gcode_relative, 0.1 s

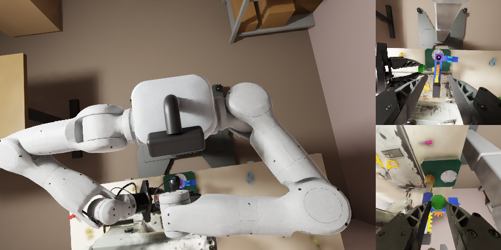R 248 -94 135, 4 67 -74, -100 5 -1, 30. L 238 -33 225, 0 -2 -100, -2 100 -2, 51. Camera 113 18 1047, -16 2 -99, 14 99 0

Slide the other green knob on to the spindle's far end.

T1 G91 G1 X0.3 Y2.3 Z0.1 A-0.1 B-0.1 C0.0 S0.0
T2 G91 G1 X4.8 Y9.9 Z3.0 A-1.7 B2.3 C1.8 S51.6
